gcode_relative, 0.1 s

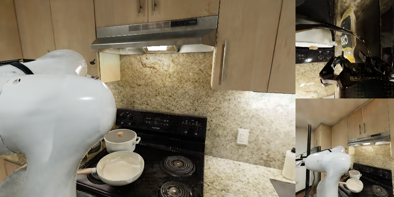R 538 645 155, 86 36 -37, -38 92 1, 64. Camera -89 -262 640, 84 50 -21, 51 -86 0

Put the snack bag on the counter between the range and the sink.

G91 G1 X5.6 Y2.2 Z-1.9 A0.1 B-0.2 C0.0 S64.3
